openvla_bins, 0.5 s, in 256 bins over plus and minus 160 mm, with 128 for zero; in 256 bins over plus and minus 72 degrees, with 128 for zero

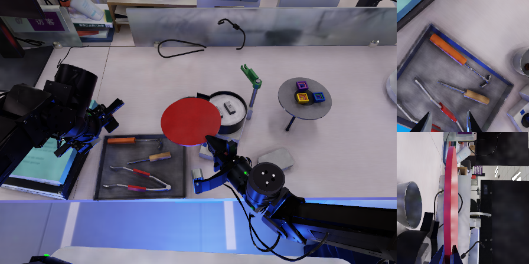R 27 18 643, -57 -65 50, -5 -58 -81, 5. L -216 2 627, 4 12 99, 76 -64 4, 29. Camera 722, 0 -51 -86

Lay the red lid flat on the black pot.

178 115 148 128 137 143 0 213 151 145 132 135 83 88
